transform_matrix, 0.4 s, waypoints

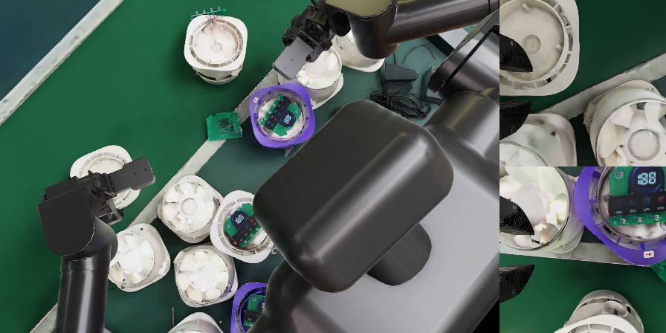R 315 -315 110, 18 1 -98, 98 8 18, 36. L 388 217 100, 0 0 -100, -91 42 0, 34. Camera 107 85 1187, 10 -12 -99, -75 -66 0
right matrix: -0.084 0.981 0.177 0.315 0.996 0.084 0.012 -0.315 -0.003 0.177 -0.984 0.110; gripper: 0.036
left matrix: -0.422 -0.907 0.002 0.388 -0.907 0.422 0.001 0.217 -0.002 -0.001 -1.000 0.100; gripper: 0.034

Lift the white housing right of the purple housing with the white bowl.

right matrix: -0.087 0.981 0.175 0.316 0.996 0.086 0.015 -0.313 -0.001 0.175 -0.985 0.098
left matrix: -0.422 -0.907 0.002 0.388 -0.907 0.422 0.002 0.217 -0.002 -0.001 -1.000 0.100; gripper: 0.036
